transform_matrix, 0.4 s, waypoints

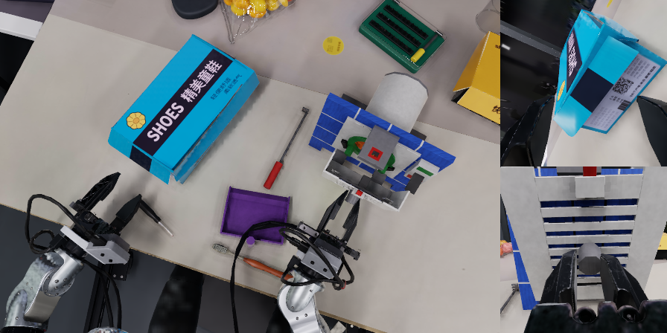R 327 -81 131, 96 -13 25, -14 -99 3, 18. L 213 269 88, 97 -23 -11, -20 -43 -88, 64. Camera 140 12 807, 25 11 -96, 39 -92 0
right matrix: -0.246 -0.139 0.959 0.327 0.060 -0.990 -0.128 -0.081 0.967 0.026 0.252 0.131; gripper: 0.018
left matrix: -0.153 -0.197 0.968 0.213 -0.876 -0.427 -0.225 0.269 0.458 -0.882 -0.107 0.088; gripper: 0.064

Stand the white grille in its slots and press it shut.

right matrix: -0.256 -0.121 0.959 0.339 0.040 -0.993 -0.115 -0.074 0.966 0.009 0.259 0.136; gripper: 0.000
left matrix: -0.152 -0.198 0.968 0.213 -0.876 -0.428 -0.225 0.269 0.459 -0.882 -0.108 0.088; gripper: 0.065
